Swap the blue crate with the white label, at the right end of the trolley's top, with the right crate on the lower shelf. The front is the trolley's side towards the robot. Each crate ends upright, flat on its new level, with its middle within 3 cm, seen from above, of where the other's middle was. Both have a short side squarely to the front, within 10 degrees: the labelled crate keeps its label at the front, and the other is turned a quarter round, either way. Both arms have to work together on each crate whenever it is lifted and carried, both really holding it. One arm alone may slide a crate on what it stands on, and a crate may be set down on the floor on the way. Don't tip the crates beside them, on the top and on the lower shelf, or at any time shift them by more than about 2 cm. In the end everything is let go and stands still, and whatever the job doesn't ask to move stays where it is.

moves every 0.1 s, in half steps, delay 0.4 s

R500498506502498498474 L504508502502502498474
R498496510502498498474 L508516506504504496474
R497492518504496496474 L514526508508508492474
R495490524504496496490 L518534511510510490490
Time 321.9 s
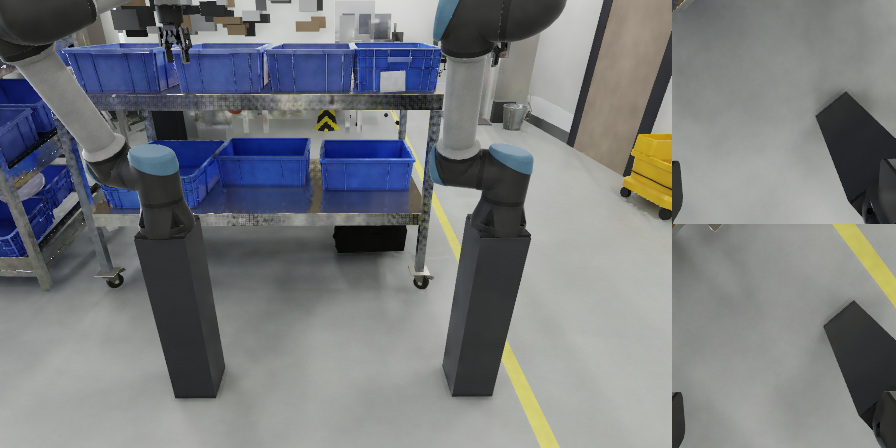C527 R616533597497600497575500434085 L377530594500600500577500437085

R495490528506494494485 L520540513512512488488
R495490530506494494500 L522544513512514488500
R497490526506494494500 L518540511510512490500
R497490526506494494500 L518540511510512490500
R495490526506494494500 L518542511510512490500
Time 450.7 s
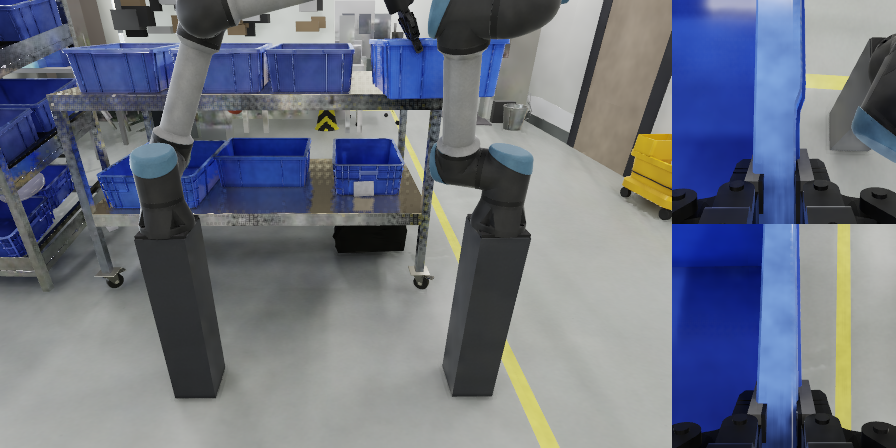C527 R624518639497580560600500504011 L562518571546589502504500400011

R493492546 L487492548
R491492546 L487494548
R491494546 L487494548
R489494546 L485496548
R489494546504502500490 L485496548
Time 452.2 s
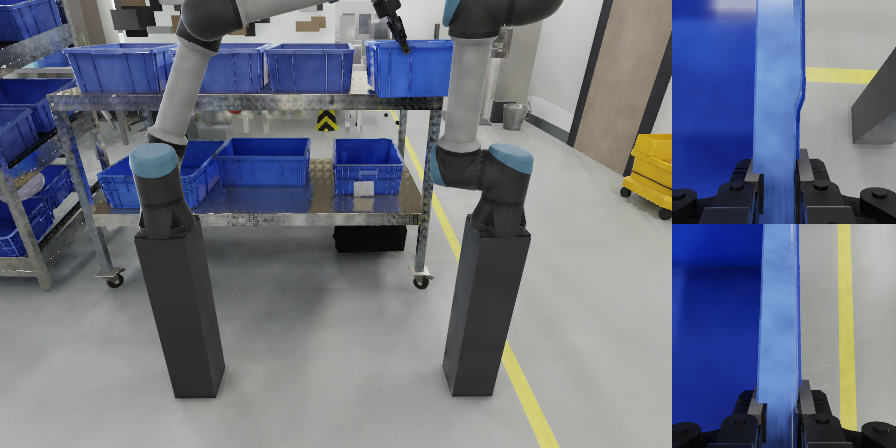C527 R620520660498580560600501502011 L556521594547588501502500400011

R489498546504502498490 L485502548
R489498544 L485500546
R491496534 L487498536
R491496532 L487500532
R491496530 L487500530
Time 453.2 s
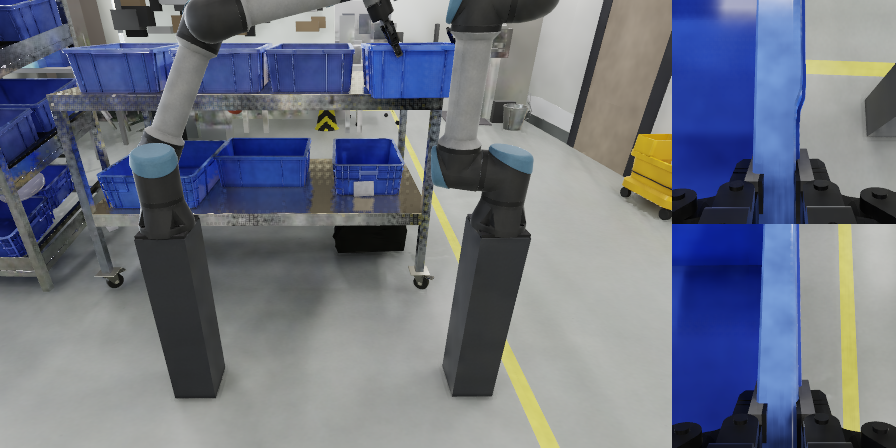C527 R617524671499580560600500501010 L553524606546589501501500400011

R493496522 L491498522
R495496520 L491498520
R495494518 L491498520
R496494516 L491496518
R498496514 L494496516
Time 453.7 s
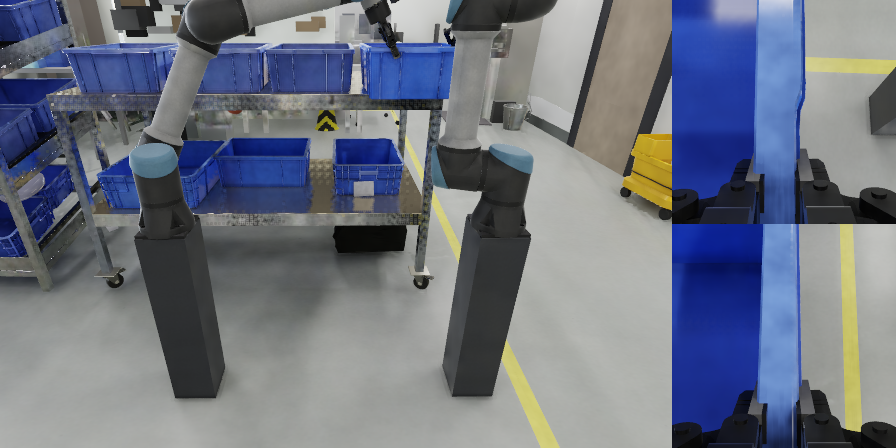C527 R615525675499580560600500501010 L551525609546589501501500400011

R498496512 L494496514
R498496512 L494494514500502498490
R498496510 L494494512
R498496510 L494494512
R498496508 L494494510
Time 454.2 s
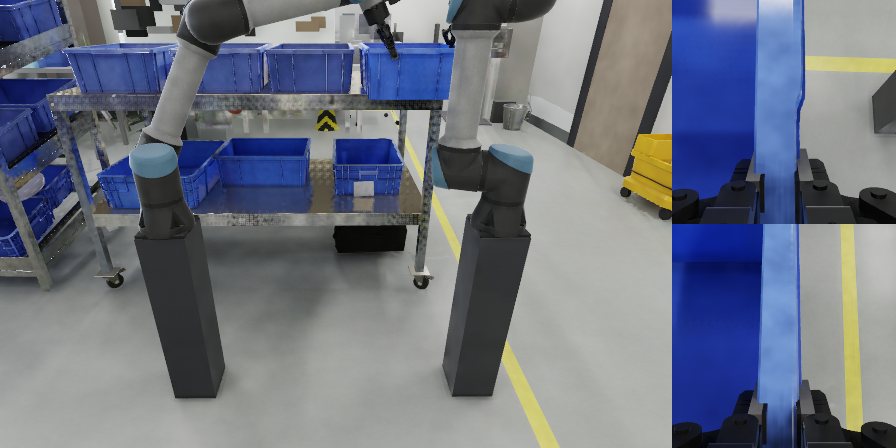C527 R615525677499580560600500501010 L551526612546589501501500400010

R498496508 L496494510
R498496508 L496492510
R498498508 L496492510
R498498508 L496494510
R498498508 L494494510
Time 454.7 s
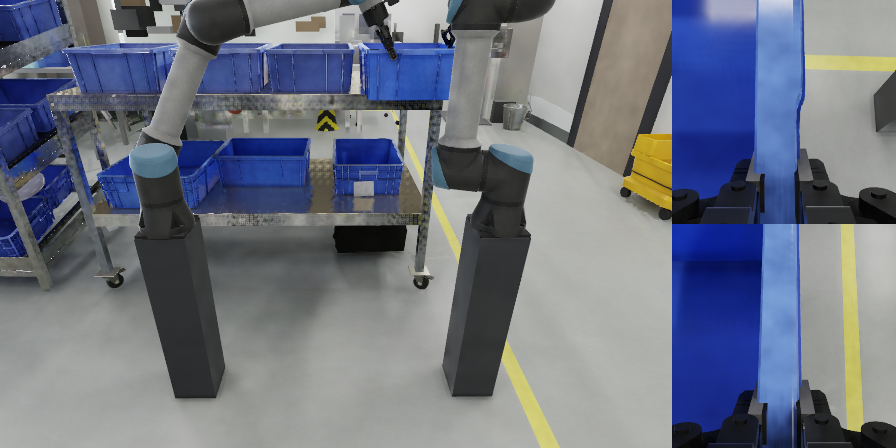C527 R614526679499580561600500501010 L550527613546589501501500400010

R498500508 L494494510
R498500508 L494496510
R498500506 L494496510
R500500506 L496496508
L496496506
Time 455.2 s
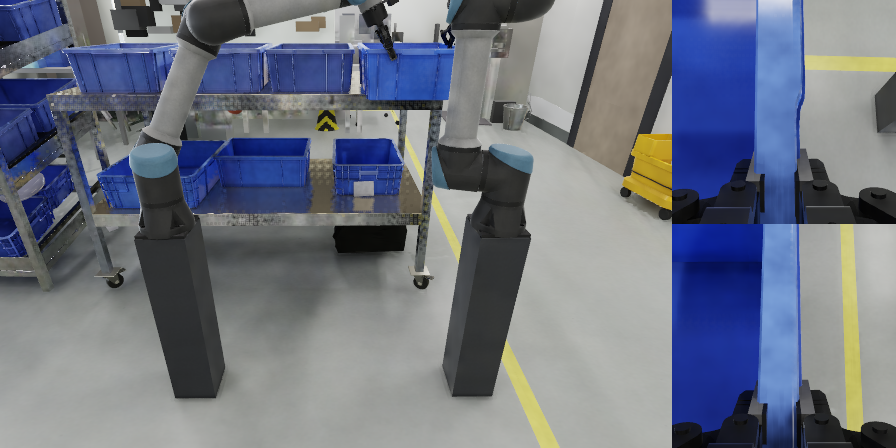C527 R614526680499579561600500501010 L550527615546589501500500400010

L496496504
L498496502
L498496502
L498496502
L498496502
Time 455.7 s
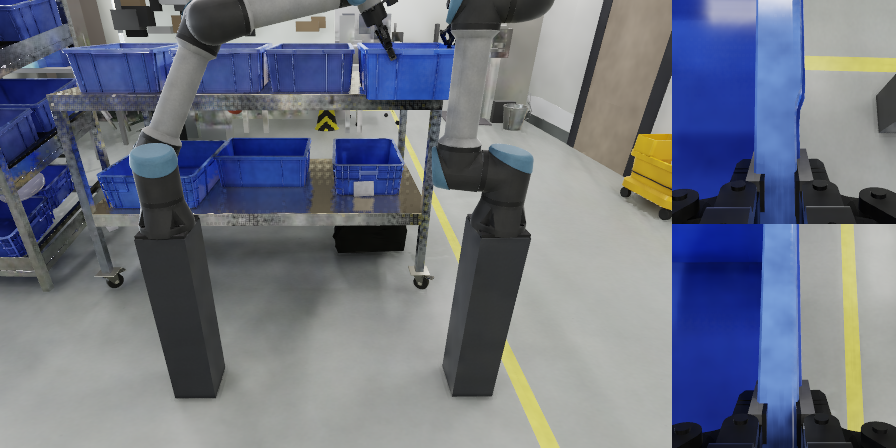C527 R614526681499579561600500501010 L549527615546589501500500400010

L496496502
L496496502498500498540
L496496502498500498540
L496496502498500498540
L496496502500500500540
L496496502500500500540
L496496502500500500525
L496496502500500500510
L498496502500500500509
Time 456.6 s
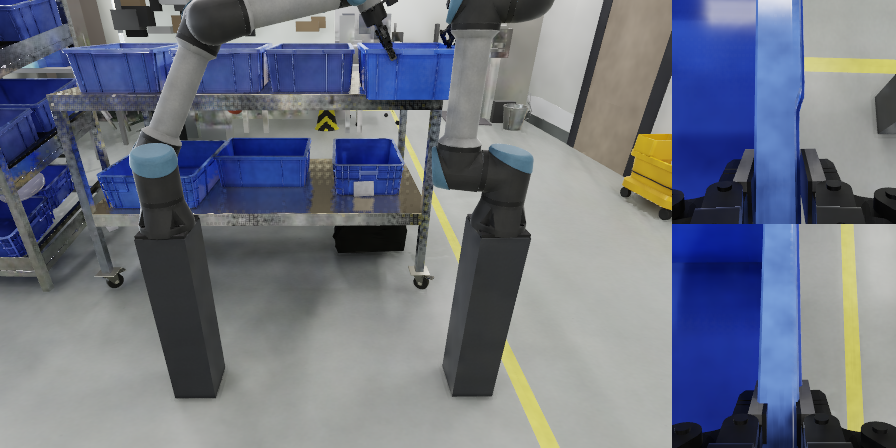C527 R614526681499579561600500501010 L550527615547588500500500400027

L498496500
L500496500
hold
hold
hold
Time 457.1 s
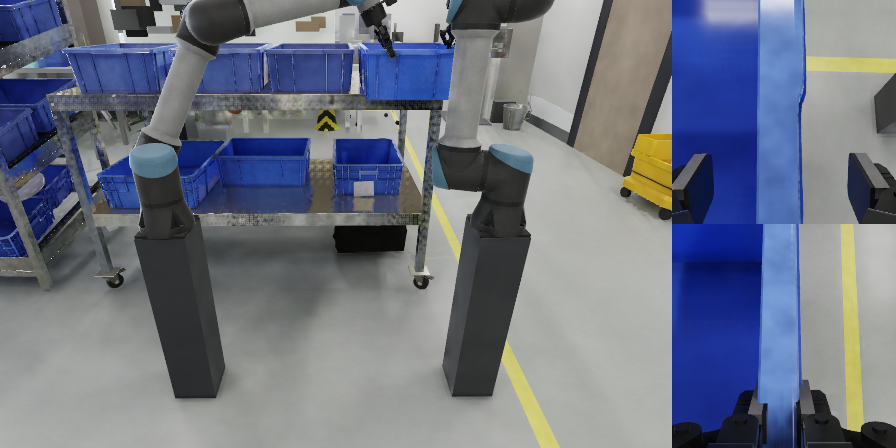C527 R614526681499579561600500501010 L549527616547588500500500400059

hold
hold
hold
L498494500
L496488500
R500498502 L494478500
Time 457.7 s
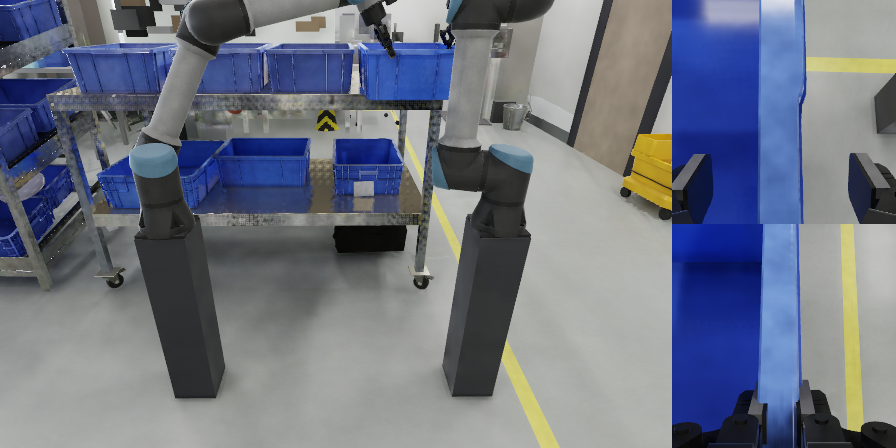C527 R614526681499579561600500501010 L549526616547588500500500400060

R500498504 L492468500
R500498506 L488460500
R500498514 L486456500
R497498522 L486456502
R497498530 L484454502
R495498534 L484454502
R495498534 L486458500
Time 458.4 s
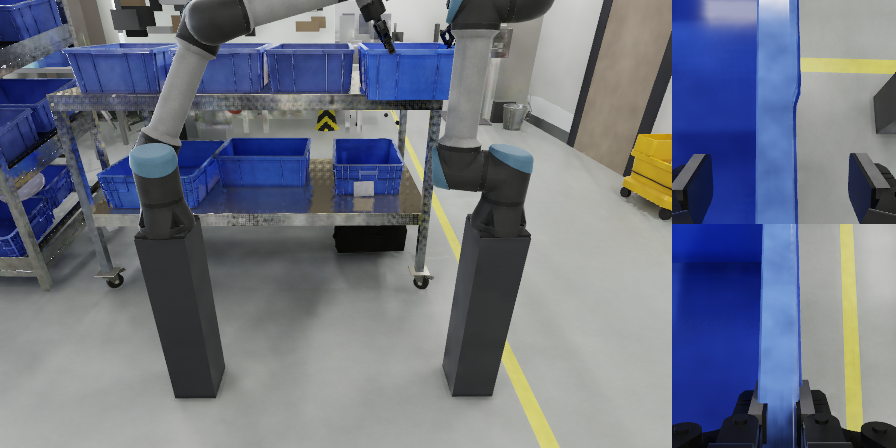C527 R614526682499579561600500501010 L548522616547588500500500400060

R495498536 L486468498
R495498540 L484476496
R493498544 L484482492
R493498546 L480484489
R493498548 L480484489
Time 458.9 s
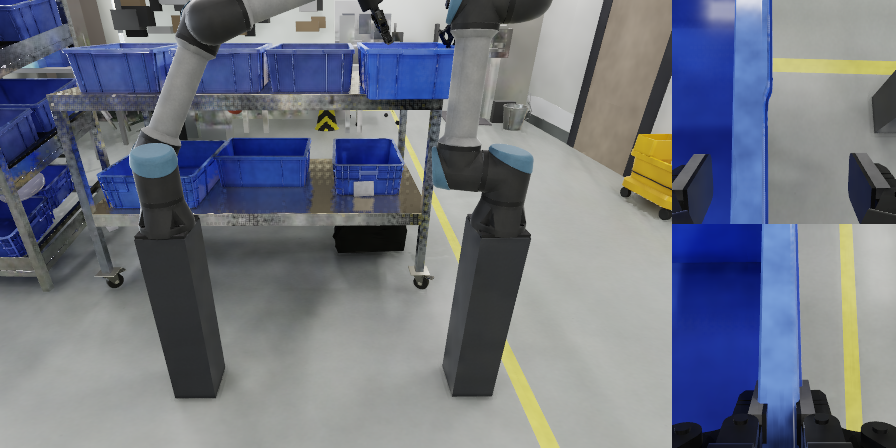C527 R614526686500579561600500501010 L546515615547588500500500400060

R493498548 L478486487
R493498540 L482490489
R493498540 L482492487
R493498540 L480496485
R493498542 L478498483
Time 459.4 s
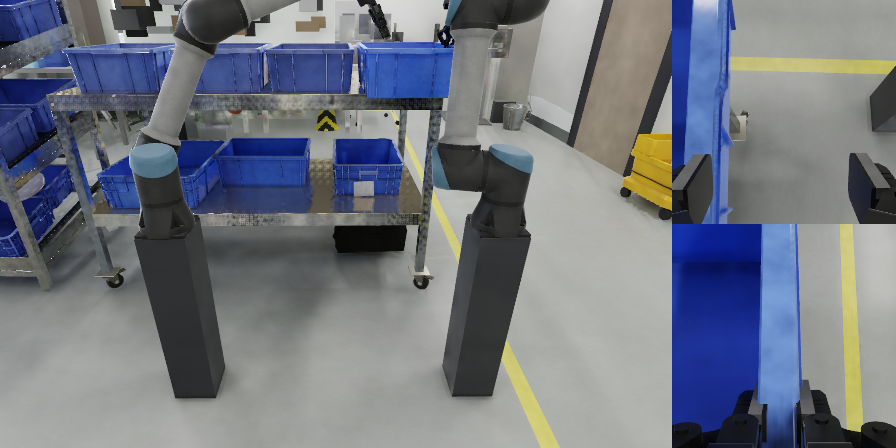C527 R613526693500579561600500501010 L543511614547588500500500400060

R493498546 L479498481
R493498548 L479498479
R493498548 L477498479
R493498548 L477498479
R493498548 L477498479
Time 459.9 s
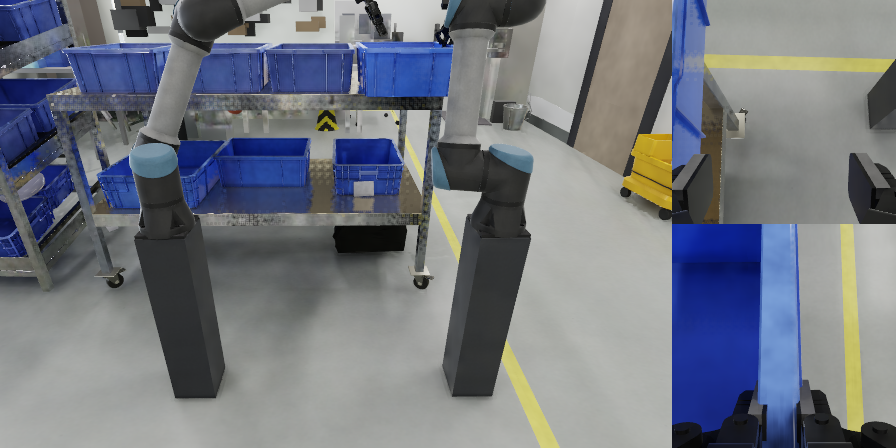C527 R613526699500579561600500501010 L541510613547588500500500400060

R491498548 L475498477
R491498548 L473498475
R491498548 L471498473
R489496548 L469498471
R489496548 L469498471
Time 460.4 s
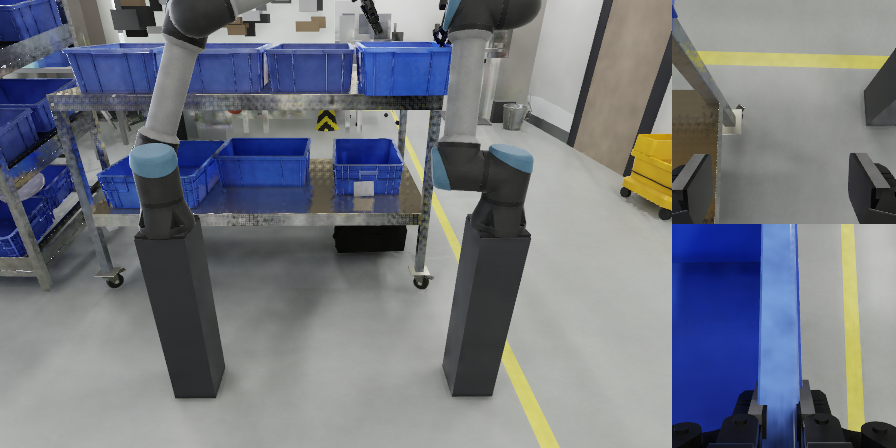C527 R612526706500579561600500501010 L537509610547588500500500400060

R489496548 L469498471
R489496548 L469498471
R489496546 L469498473
R491496536 L477500477
R491496532 L477500479
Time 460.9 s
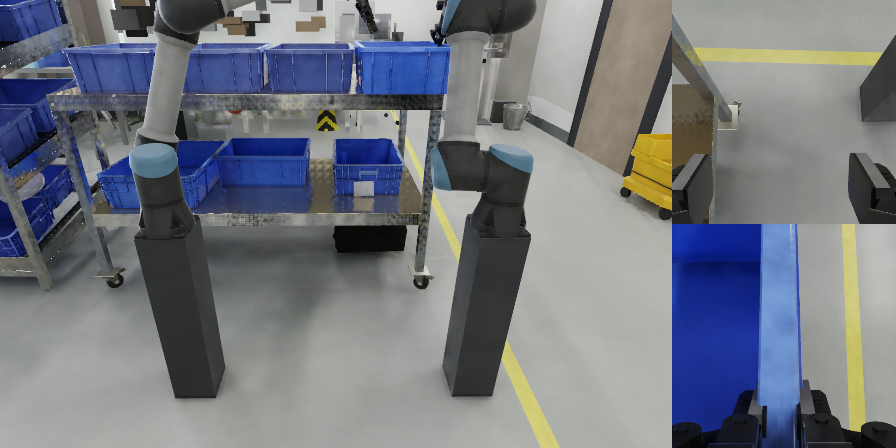C527 R611526715500579561600500501010 L532508606547588500500500400060

R491496528 L479500479
R491496526 L479500479
R491498524 L479502479
R489498522 L479502479
R491498522 L481502481
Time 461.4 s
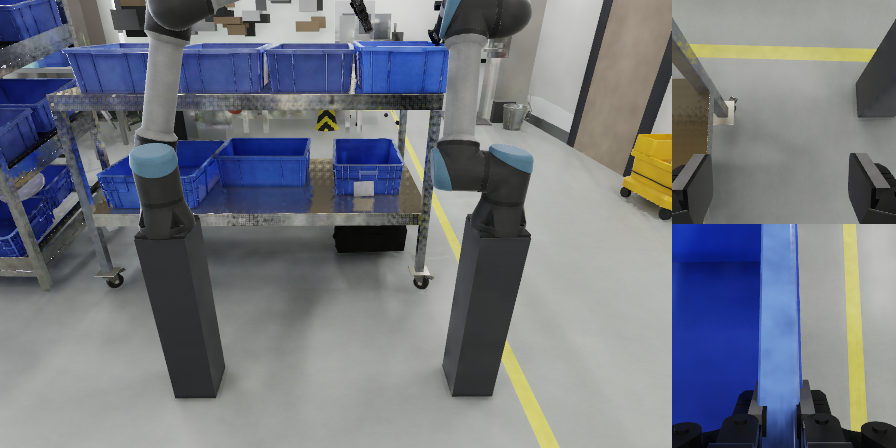C527 R611526720500579561600500501010 L528507603547588500500500400060

R491498520 L482502483
R491498518 L484502486
R492498516 L486502486
R492500514 L486502488
R492500512 L488502488
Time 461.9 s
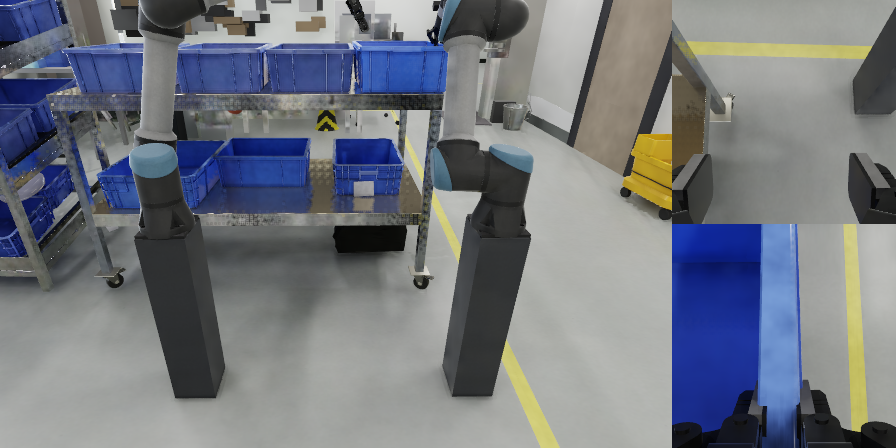C527 R610526724500579561600500501010 L525506600547588500500500400060

R492500510 L490502490
R492500510 L490504490
R494500508 L492504492
R494500508 L492504492
R494500508 L494504492
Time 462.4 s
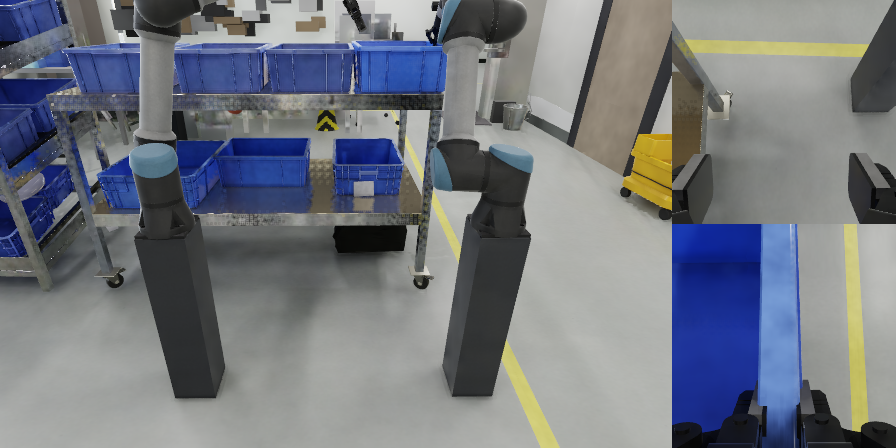C527 R609526726500579561600500501010 L523506598547588500500500400060

R494500508 L494504492
R494500506 L494504492
R494500506 L494504492
R494500506 L494504494
R494500506 L494504494
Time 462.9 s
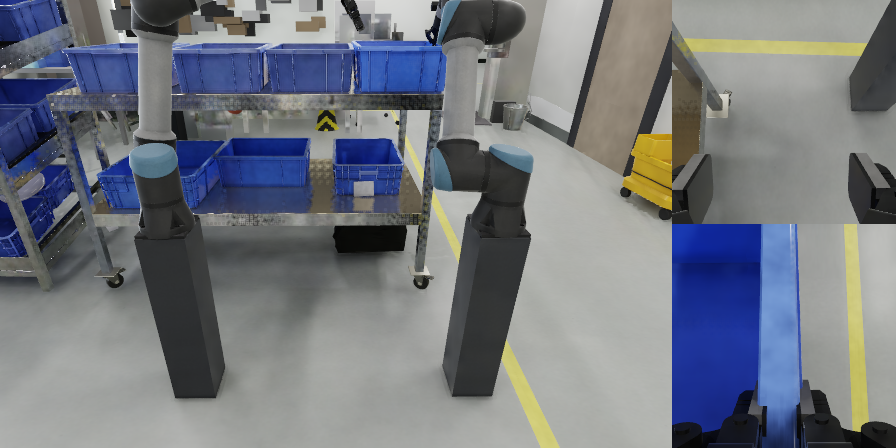C527 R609526728500579561600500501010 L521506597547588500500500400060

R494500506 L494504494
R494502506 L494504494
R492502506 L494504492
R494502506 L496504494
R494502504 L498504494
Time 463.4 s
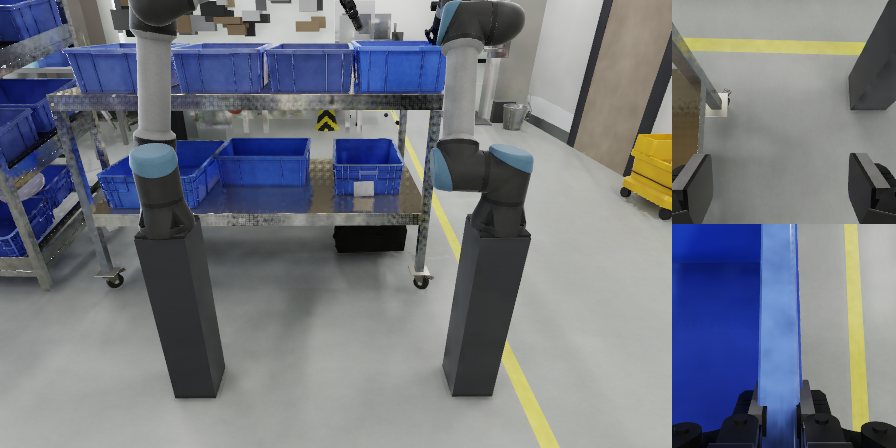C527 R609526729500579561600500501010 L520505596547588500500500400060

R494502502 L498506496
R494502500 L500506498
R494502500 L500506498
R494502500 L500504498
R494502500
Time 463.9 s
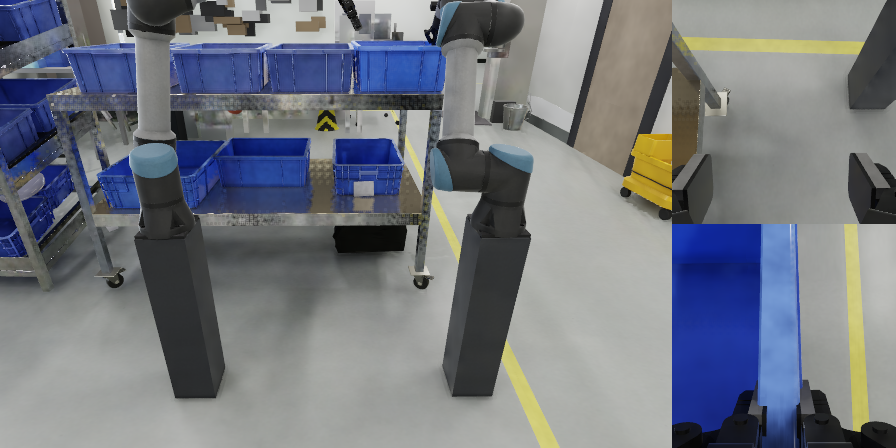C527 R609526730500579561600500501010 L520505596547588500500500400060

R494502500
R494502500
R494502500
R494502498500502500540
R494502498500502500540
